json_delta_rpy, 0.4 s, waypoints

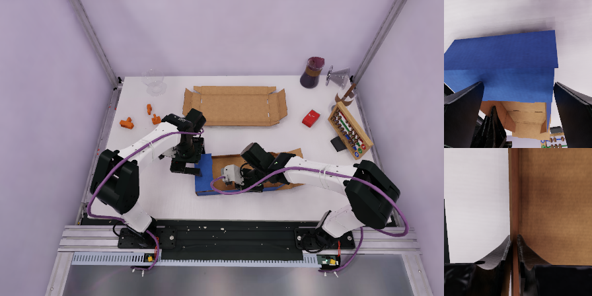R 163 -37 50, -2 56 -83, 100 7 2, 6. L 250 128 89, 3 0 -100, 99 -10 3, 85. Camera -179 25 966, 49 2 -87, 1 -100 -2

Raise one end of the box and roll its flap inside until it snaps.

{"right": {"position": {"x": 7.6, "y": 2.9, "z": 0.4}, "rotation": {"roll": 0.7, "pitch": -0.3, "yaw": -2.8}, "grip": 0.00}, "left": {"position": {"x": 14.9, "y": 0.2, "z": -4.5}, "rotation": {"roll": 2.8, "pitch": -16.8, "yaw": -0.3}, "grip": 0.65}}
